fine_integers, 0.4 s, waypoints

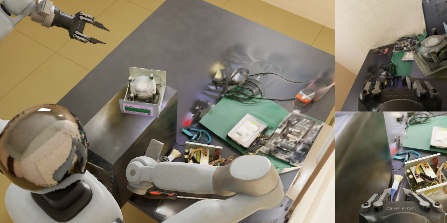R 382 42 213, 59 27 -76, 30 -95 -11, 24. L 475 385 517, 60 -59 -54, -79 -35 -51, 45. Camera -145 -450 1473, 44 39 -81, 66 -75 0
38194,4224,21267,-27470,-3632,-9783,2397,47520,38468,51742,20569,-17566,14760,4517

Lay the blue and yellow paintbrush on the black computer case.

38058,6019,7330,-26956,-951,-6641,2301,47507,38460,51741,20567,-17569,14757,4565
